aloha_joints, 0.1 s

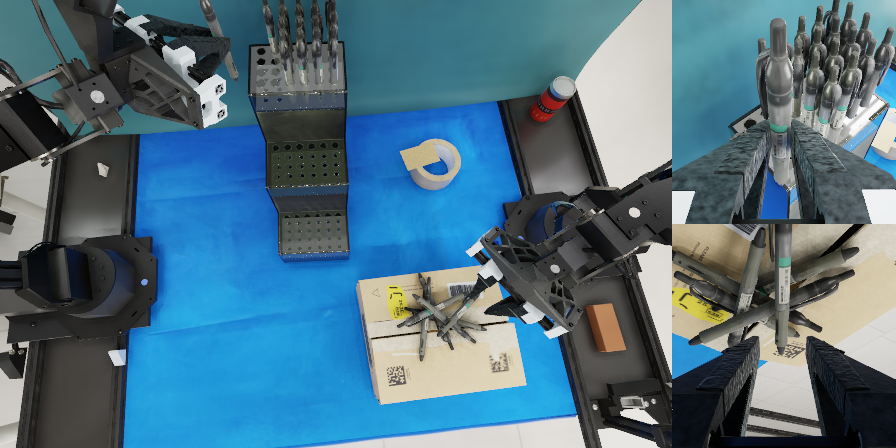R joints 24 -29 33 2 64 170, -121 -211 219, -20 30 -93, -83 -56 0, 25. L joints 11 -25 13 47 47 -50, 180 115 447, 67 -66 -34, -70 -72 0, 8. Camera -146 18 779, 29 -3 -96, -11 -99 0
[0.186, -0.436, 0.220, 0.824, 0.814, -0.873, 0.15, 0.427, -0.507, 0.571, 0.033, 1.125, 2.967, 0.46]

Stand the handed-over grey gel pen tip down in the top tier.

[0.216, -0.391, 0.198, 0.810, 0.786, -0.867, 0.00, 0.427, -0.506, 0.571, 0.033, 1.125, 2.967, 0.48]
